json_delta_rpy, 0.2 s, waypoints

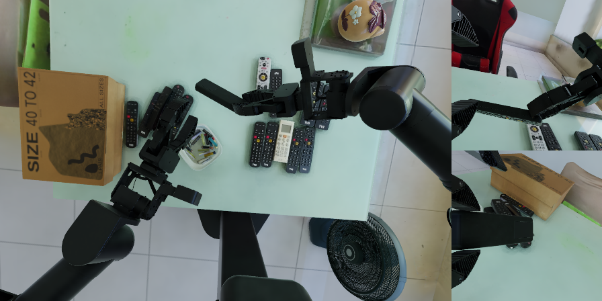R 387 72 175, -9 81 -58, 56 -44 -70, 51. L 348 204 256, 86 -36 -36, -44 -19 -88, 72. Camera 330 112 788, -13 -2 -99, 10 -100 0

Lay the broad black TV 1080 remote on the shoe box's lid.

{"right": {"position": {"x": 5.5, "y": 3.2, "z": 39.3}, "rotation": {"roll": 1.7, "pitch": 13.4, "yaw": -3.3}, "grip": 0.09}, "left": {"position": {"x": -27.3, "y": -28.9, "z": 14.1}, "rotation": {"roll": -8.3, "pitch": -8.7, "yaw": 2.7}, "grip": 0.69}}
